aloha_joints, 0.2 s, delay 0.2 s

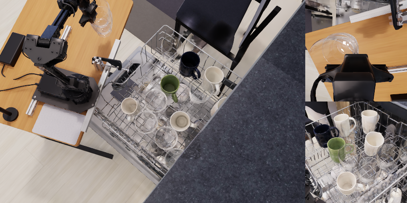R joints 98 -8 30 -5 64 114, -29 259 292, 3 10 -99, -23 -97 -10, 4. Camera 366 -236 1118, -9 29 -95, 96 29 0
[1.718, -0.143, 0.519, -0.086, 1.109, 1.990, 0.08]

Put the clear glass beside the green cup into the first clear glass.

[1.711, -0.116, 0.570, -0.080, 1.034, 1.997, 0.00]
